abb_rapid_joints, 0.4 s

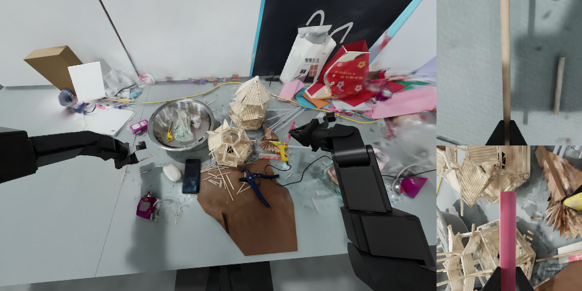R joints -2 23 -2 -107 -68 -37 59, 527 -263 203, 61 43 -66, -35 -61 -72, 9. L joints 53 -57 -101 67 44 -31 -24, 471 419 52, 7 -9 -99, -90 -43 -3, 3. Torso joints 0. Base. Camera 217 25 650, 49 1 -87, 0 -100 -1
T_ROB_R: MoveAbsJ [-2.1,22.8,-1.5,-107.0,-68.1,-37.4,58.8], vmax, fine, tool0;
T_ROB_R: g_MoveTo 9.4;
T_ROB_L: MoveAbsJ [53.0,-57.1,-100.7,67.3,43.5,-31.0,-24.3], vmax, fine, tool0;
T_ROB_L: g_MoveTo 2.9;
Set_torso [0.0];
Set_base [0.0,0.0,0.0];

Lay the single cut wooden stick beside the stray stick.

T_ROB_R: MoveAbsJ [1.4,22.0,-2.0,-109.3,-71.5,-28.9,58.6], vmax, fine, tool0;
T_ROB_R: g_MoveTo 1.8;
T_ROB_L: MoveAbsJ [51.0,-53.8,-100.9,61.1,42.2,-31.3,-20.0], vmax, fine, tool0;
T_ROB_L: g_MoveTo 0.0;
